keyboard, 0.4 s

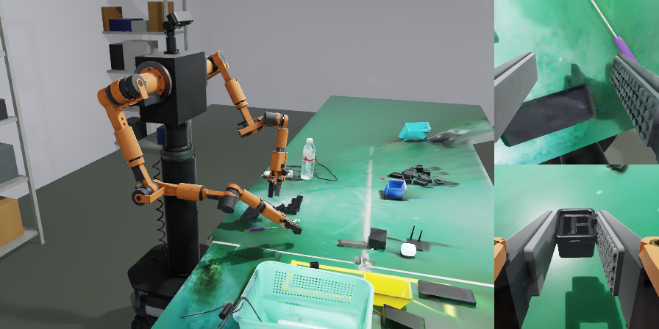R 195 842 1568, 76 61 22, 28 0 -96, 27. L 117 784 1766, -13 96 -24, -51 -27 -82, 54. Camera 909, 0 34 94, 100 0 0

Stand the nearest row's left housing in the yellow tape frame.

R> d3 f8 s127 e23 l7 x7 L> z2
